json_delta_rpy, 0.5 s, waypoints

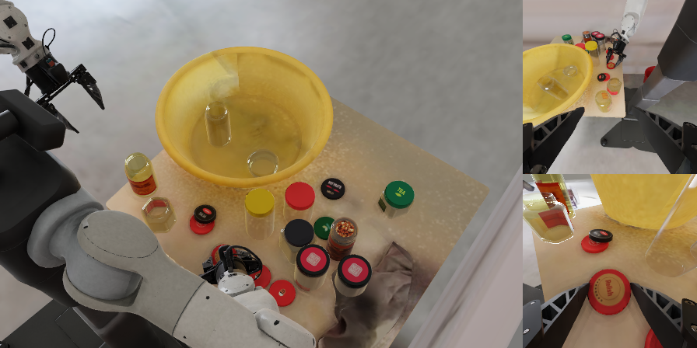R 245 -187 11, 43 60 -68, 81 -58 0, 66. L 245 217 277, 2 -67 -74, -100 -3 0, 81. Camera -98 -571 1248, 41 32 -85, 62 -79 0

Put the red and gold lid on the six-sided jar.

{"right": {"position": {"x": -5.2, "y": 29.2, "z": 48.5}, "rotation": {"roll": -0.3, "pitch": 0.3, "yaw": 6.9}, "grip": 0.31}, "left": {"position": {"x": -0.1, "y": 0.0, "z": -0.1}, "grip": 1.00}}
